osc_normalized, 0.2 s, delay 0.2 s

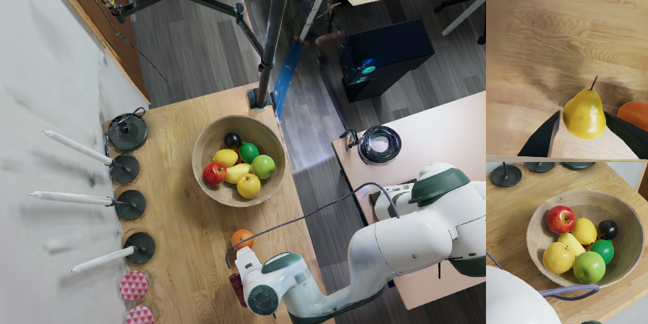R 601 28 37, 1 0 -100, 14 -99 0, 83. Camera 580 -165 1107, -6 -17 -98, -95 32 0

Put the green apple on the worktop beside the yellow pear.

[0.000, 0.000, 0.000, 0.000, 0.000, 0.000, -1.00]
